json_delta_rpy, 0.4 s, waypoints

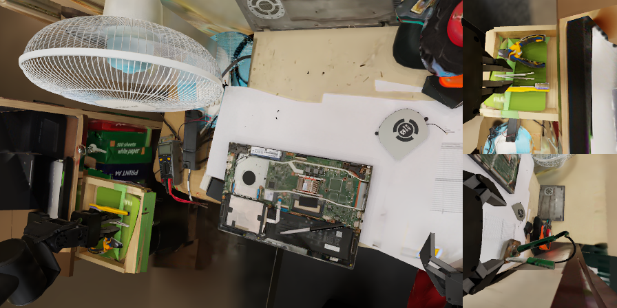R 247 -223 104, 94 17 -29, 19 -98 2, 107. L 44 553 50, 0 2 -100, 100 5 0, 20. Camera 325 -144 855, -5 44 -90, 18 -88 -44

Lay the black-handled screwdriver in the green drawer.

{"left": {"position": {"x": 5.0, "y": -13.5, "z": 37.2}, "rotation": {"roll": 1.8, "pitch": -1.3, "yaw": -6.4}}}
